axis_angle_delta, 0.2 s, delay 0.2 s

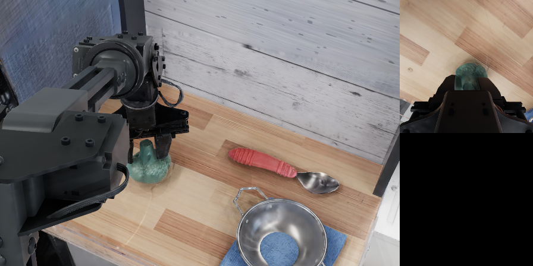R 332 122 50, -1 1 -100, 58 -81 -1, 27. Camera 0 -115 626, 53 26 -81, 44 -90 0

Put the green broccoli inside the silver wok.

position: 0.0 -0.1 1.3; gripper: 0.0
